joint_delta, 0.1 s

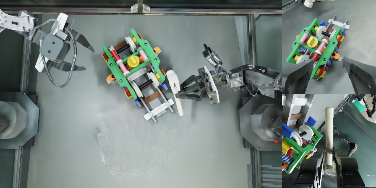R joints -46 -4 62 -67 -65 79, 86 -120 156, -22 96 -19, -66 0 75, 15. L joints 51 -15 25 -45 66 95, 170 149 242, -20 -67 -71, -87 46 -19, 45. Camera -4 0 845, 13 -1 -99, 1 -100 1

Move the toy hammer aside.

R525419547560601431485 L500500500500500500501
